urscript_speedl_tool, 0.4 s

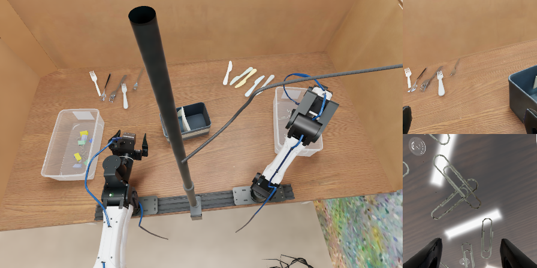R 415 935 511, -1 100 -2, 93 0 -36, 49. L -282 783 405, 5 12 99, 98 20 -7, 93. Camera 965, -2 89 46, 100 2 0

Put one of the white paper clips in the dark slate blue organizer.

speedl(in_tool([-0.001, 0.001, 0.028, 0.00, -0.01, -0.02]), a=5) # right
rq_move(116) # right
speedl(in_tool([0.000, 0.000, 0.000, 0.00, 0.00, 0.00]), a=5) # left
rq_move(0) # left
